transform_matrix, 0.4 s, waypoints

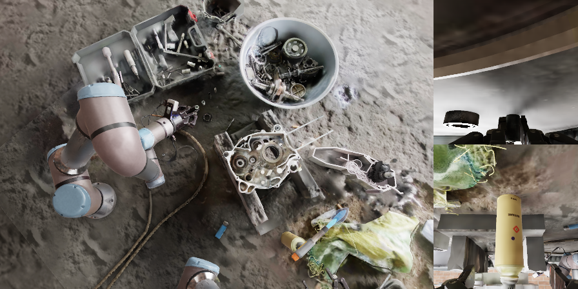R 427 -495 163, 31 85 -42, -94 34 0, 87. L 578 278 21, 85 0 -52, 0 100 0, 18. Camera 374 -68 1097, 14 15 -98, 71 -71 0
right matrix: -0.143 -0.940 0.311 0.427 -0.396 0.342 0.852 -0.495 -0.907 -0.002 -0.421 0.163; gripper: 0.087
left matrix: -0.525 0.004 0.851 0.578 0.000 1.000 -0.005 0.278 -0.851 -0.003 -0.525 0.021; gripper: 0.018

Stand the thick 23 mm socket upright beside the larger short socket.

left matrix: -0.524 0.004 0.852 0.580 -0.001 1.000 -0.005 0.278 -0.852 -0.004 -0.524 0.022; gripper: 0.045
